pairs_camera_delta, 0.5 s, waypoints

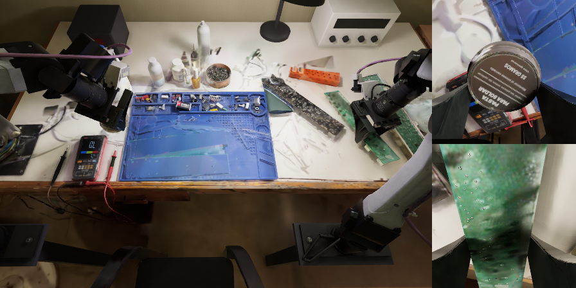R 452 -25 714, -14 45 88, 95 -19 25, 59. L -289 -65 651, 12 14 98, 92 36 -17, 74. Camera 628, 1 -49 -87

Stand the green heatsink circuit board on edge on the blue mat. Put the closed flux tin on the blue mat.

R: position x=+0 y=+0 z=+0 grip=-16 | L: position x=+161 y=+60 z=-20 rotation rx=+0.2 ry=+17.5 rz=+28.0 grip=-15
